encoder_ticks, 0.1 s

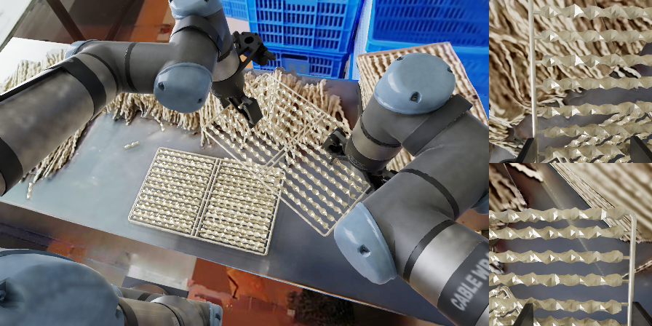R joints -41 -80 -126 -59 90 82, 364 -88 150, 5 6 -100, -54 -84 -8, 88. L joints -87 -91 -115 -62 84 36, 474 173 153, 3 -9 -100, -54 -84 6, 88. Camera 73 0 757, 41 20 -89, 22 -97 -11
1586,1135,613,1379,3073,2976,88,1064,1015,734,1339,3009,2459,88

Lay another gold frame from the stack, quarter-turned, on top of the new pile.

1602,1126,621,1386,3076,2971,87,1087,1042,707,1335,3004,2459,88
